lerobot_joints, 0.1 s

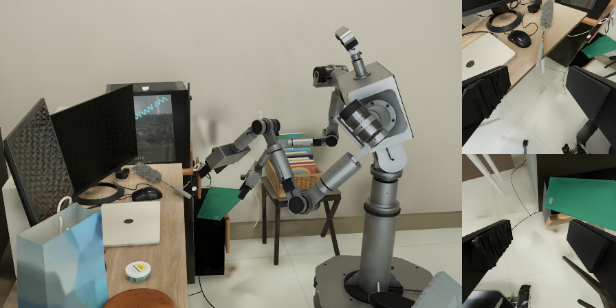R joints 118 -89 -58 -77 10 53 -9, 616 -424 -220, 50 -3 -87, -2 -100 2, 72. L joints 23 85 -78 -106 -14 97 -6, 711 199 147, 59 -39 -70, -61 -79 -8, 72. Base. Camera 531 1904 839, 6 -94 -34, -100 -6 0
{"right_j1.pos": 118.2, "right_j2.pos": -88.9, "right_j3.pos": -57.8, "right_j4.pos": -77.3, "right_j5.pos": 9.6, "right_j6.pos": 52.5, "right_j7.pos": -8.8, "right_grip.pos": 100, "left_j1.pos": 22.8, "left_j2.pos": 85.3, "left_j3.pos": -78.3, "left_j4.pos": -106.0, "left_j5.pos": -14.2, "left_j6.pos": 96.7, "left_j7.pos": -6.4, "left_grip.pos": 100, "forward.pos": 0.0, "left.pos": 0.0, "turn_left.pos": 0.0}

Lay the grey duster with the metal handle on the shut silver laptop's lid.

{"right_j1.pos": 118.2, "right_j2.pos": -88.9, "right_j3.pos": -57.8, "right_j4.pos": -77.3, "right_j5.pos": 9.6, "right_j6.pos": 52.5, "right_j7.pos": -8.8, "right_grip.pos": 100, "left_j1.pos": 22.8, "left_j2.pos": 85.3, "left_j3.pos": -78.3, "left_j4.pos": -106.0, "left_j5.pos": -14.2, "left_j6.pos": 96.7, "left_j7.pos": -6.4, "left_grip.pos": 99, "forward.pos": 9.3, "left.pos": -1.0, "turn_left.pos": -0.9}
